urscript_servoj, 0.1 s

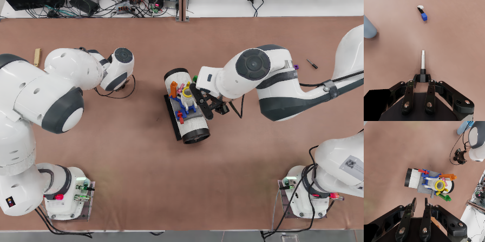R joints -36 53 115 -131 -63 102 -16, 263 -89 320, 23 14 -96, 83 49 27, 26. L joints -62 32 33 -130 6 157 -100, 505 336 22, 18 30 -94, 88 -48 1, 32. Camera -87 14 1038, 35 0 -94, -1 -100 0
servoj([-0.6256, 0.9329, 2.0022, -2.2874, -1.1036, 1.7780, -0.2741]) # right
rq_move(177) # right
servoj([-1.0897, 0.5513, 0.5782, -2.2658, 0.1114, 2.7396, -1.7377]) # left
rq_move(160) # left

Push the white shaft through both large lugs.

rq_move(179) # right
servoj([-1.0870, 0.5556, 0.5762, -2.2564, 0.1089, 2.7272, -1.7327]) # left
rq_move(255) # left
